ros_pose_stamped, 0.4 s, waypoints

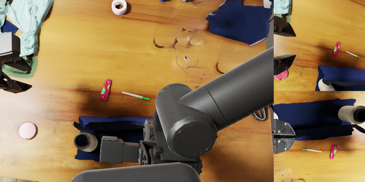R 234 -43 148, 35 10 -93, 94 -8 35, 9. L 361 290 165, 4 -32 -94, -99 -13 0, 46. Camera 149 0 845, 25 -2 -97, 0 -100 2
right_pose: {position: {x: 0.2342, y: -0.0433, z: 0.1484}, orientation: {x: 0.714, y: 0.674, z: 0.167, w: 0.084}}
right_gripper: {position: 0.0088}
left_pose: {position: {x: 0.3607, y: 0.2896, z: 0.1654}, orientation: {x: 0.741, y: -0.651, z: 0.125, w: 0.109}}
left_gripper: {position: 0.0463}

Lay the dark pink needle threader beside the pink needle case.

right_pose: {position: {x: 0.2262, y: -0.0422, z: 0.1479}, orientation: {x: 0.714, y: 0.673, z: 0.172, w: 0.087}}
right_gripper: {position: 0.0000}
left_pose: {position: {x: 0.3607, y: 0.2895, z: 0.1654}, orientation: {x: 0.741, y: -0.650, z: 0.124, w: 0.109}}
left_gripper: {position: 0.0456}
